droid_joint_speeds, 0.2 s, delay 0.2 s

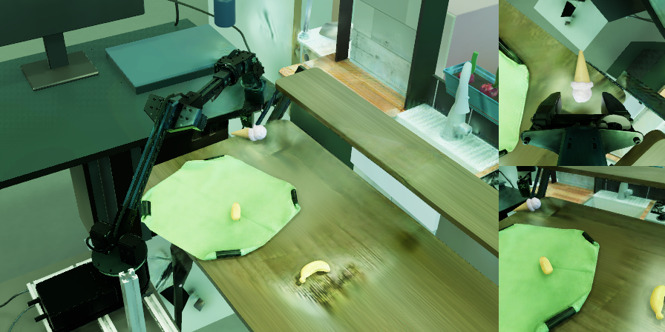R joints 29 48 -46 1 77 79, 434 245 80, 17 9 -98, 76 62 19, 56. Camera -239 -826 918, 41 67 -62, 85 -53 0

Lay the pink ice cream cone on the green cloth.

[-0.01, -0.02, -0.01, 0.00, 0.03, -0.01, 0.00]
